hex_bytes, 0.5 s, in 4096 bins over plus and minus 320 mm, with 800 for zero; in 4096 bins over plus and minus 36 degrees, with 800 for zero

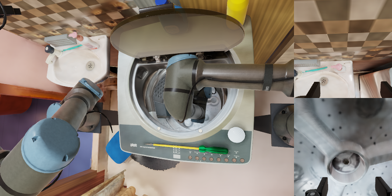R -178 1397 118, 8 97 -23, 100 -9 -2, 73. L -705 446 393, 2 89 46, 100 0 -6, 88. Camera 856, -35 93 12, 93 36 0

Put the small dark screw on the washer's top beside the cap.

8057FF8217F883F6BAC8B800800800800800800000
